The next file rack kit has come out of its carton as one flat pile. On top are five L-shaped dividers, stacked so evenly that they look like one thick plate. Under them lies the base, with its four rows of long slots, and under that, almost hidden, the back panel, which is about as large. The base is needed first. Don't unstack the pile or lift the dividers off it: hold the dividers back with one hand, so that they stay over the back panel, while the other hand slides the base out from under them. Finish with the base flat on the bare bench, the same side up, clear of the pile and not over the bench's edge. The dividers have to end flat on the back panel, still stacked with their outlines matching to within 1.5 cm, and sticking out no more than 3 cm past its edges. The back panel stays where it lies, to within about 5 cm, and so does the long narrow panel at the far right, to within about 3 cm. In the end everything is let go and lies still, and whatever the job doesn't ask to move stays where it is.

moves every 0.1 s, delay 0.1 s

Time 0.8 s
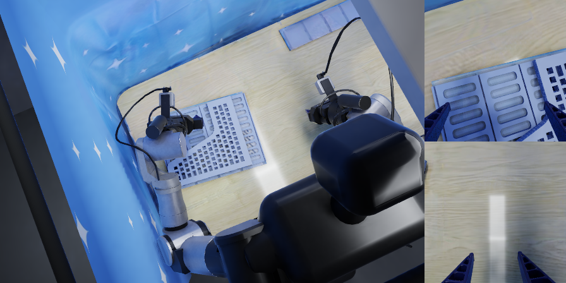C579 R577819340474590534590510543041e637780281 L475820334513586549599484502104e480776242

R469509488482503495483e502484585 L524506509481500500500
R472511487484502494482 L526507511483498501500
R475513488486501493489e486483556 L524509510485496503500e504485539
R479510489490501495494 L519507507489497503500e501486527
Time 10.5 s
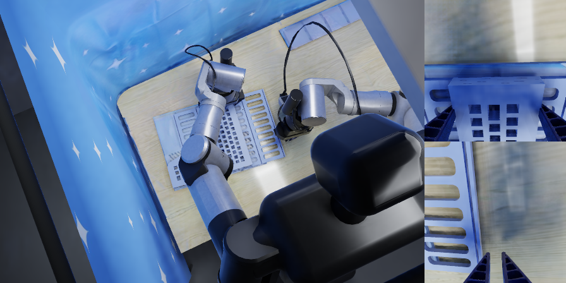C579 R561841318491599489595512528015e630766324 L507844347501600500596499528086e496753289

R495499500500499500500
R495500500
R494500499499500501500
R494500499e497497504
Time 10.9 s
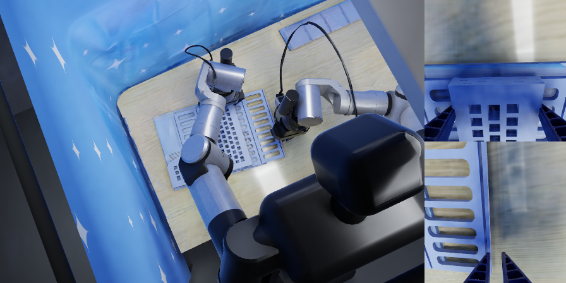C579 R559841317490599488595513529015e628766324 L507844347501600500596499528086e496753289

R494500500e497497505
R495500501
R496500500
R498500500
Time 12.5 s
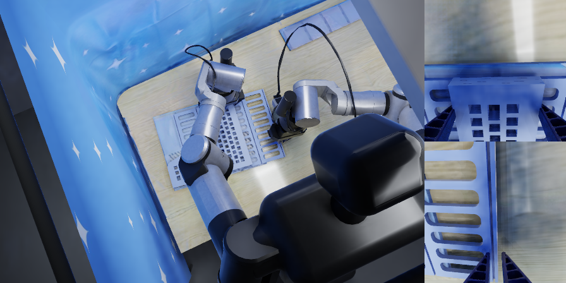C579 R558844317489599488595514527015e627767324 L507844347501600500596499528086e496753289

R500504500
R500502500
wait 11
R501502500500500500495
R501502500500500500495
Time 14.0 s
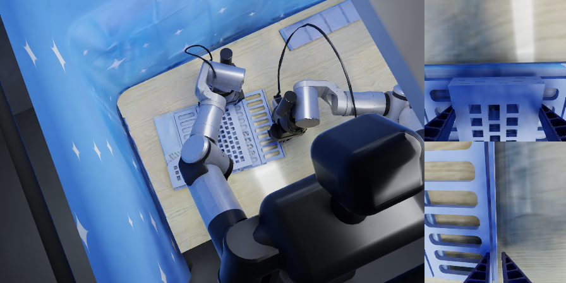C579 R557844317488599488595515528013e627767324 L507844347501600500596499529086e496753289

R501502500500500500493
R502502500500500499494
R503502500500500499495
R503502500500500499495
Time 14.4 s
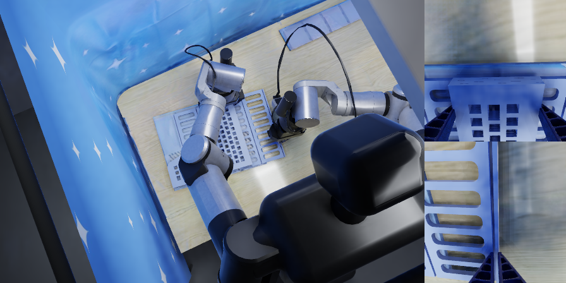C579 R557844317489599488595514528003e627767324 L507844347501600500596499529086e496753289

R502502500
R502502500
R502502500
R502502500500500500504
R502502500
R501502500
R501502500
R502502500
R502502500
R501502500
R501502500
R502502500
R502502500
R501502500
R501502500
R502502500
R502499500
R502496500500500499500
R503496500
R504497501
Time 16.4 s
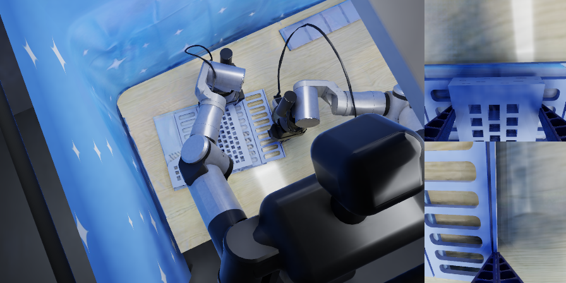C579 R558843317489599488595514528003e628767324 L507844347501600500596499529086e496753289

R507498502
R509498502
R512499502
R515499502
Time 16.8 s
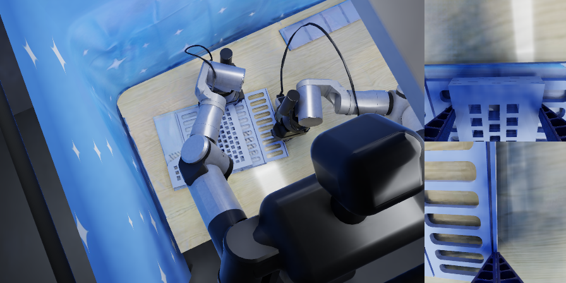C579 R561843318490599488595514528003e631765324 L507844347501600500596499529086e496753289

R518499503
R518498503
R518498504500500499500
R519498504 Le497495502
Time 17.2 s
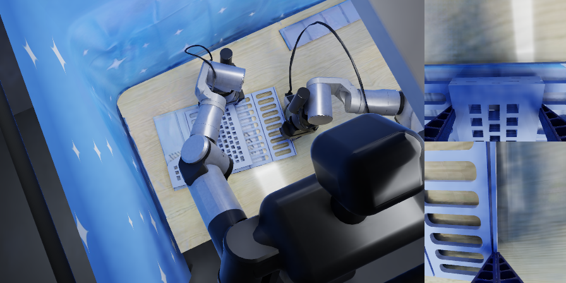C579 R569843319490599488595513528002e637763324 L507844347501600500596499529086e496753289

R519498504 Le497495502
R519499503500500500504
R518498503
R500500500 L500500500
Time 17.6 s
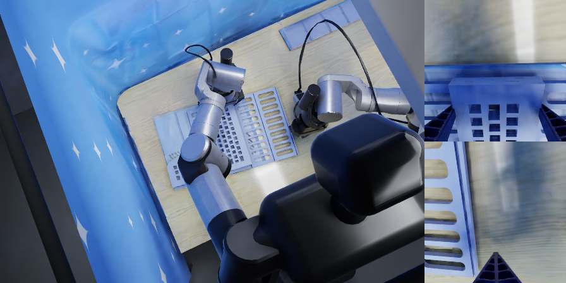C579 R577842321491599488595512528000e643761323 L507844347501600501596499528086e495752289

R500500500
R504500500
R504500501
hold
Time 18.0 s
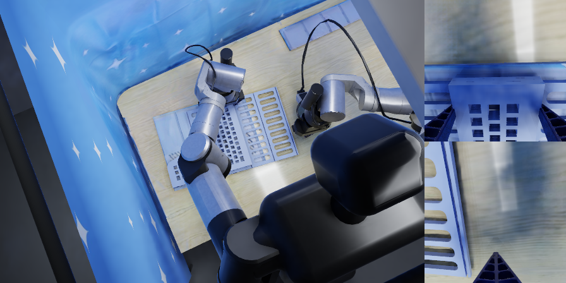C579 R577842321491599488595512528000e644760323 L507844347501600500596499528086e495752289

hold
hold
R495497500500500500540
R490495500500500499540 L500499500
R482496501501500498540
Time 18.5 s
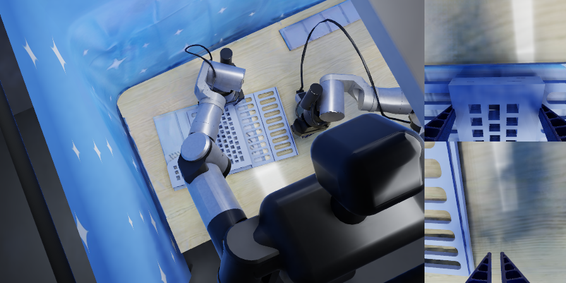C579 R575841321491599488595512528032e641761324 L507844347501600500596499529086e495752289

R477497502501500498540 L501499500
R485498502500500499540
R488500503500500499540
R486501502500500499526 L500499500
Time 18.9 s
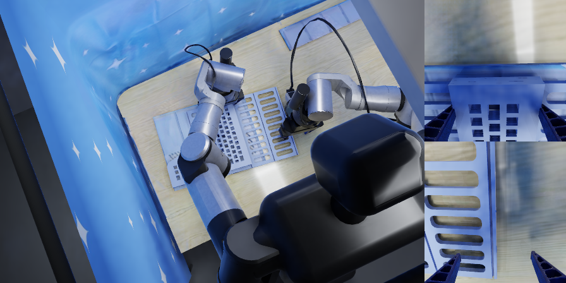C579 R568840321493599488596510528091e634763326 L507843347501600501596499529086e495752289

R484501501501500499511
R489501502
R493501501
R495501501
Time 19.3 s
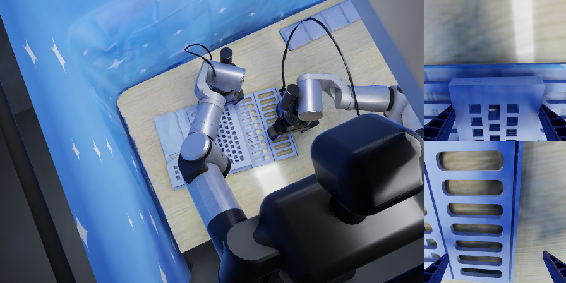C579 R562840322493599489596510528102e628764327 L507843347501600500596499529086e495751289

R495501501
R495501501
R496501501 Le496496501
R496501501e493496505 Le496495501
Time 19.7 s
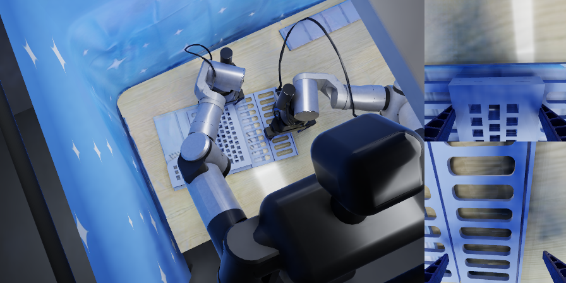C579 R559841322493599489596510528102e626764327 L507843347502600500596498529086e495751289

R496501501500501498500e492496506 L498500501
R497501501
hold
hold
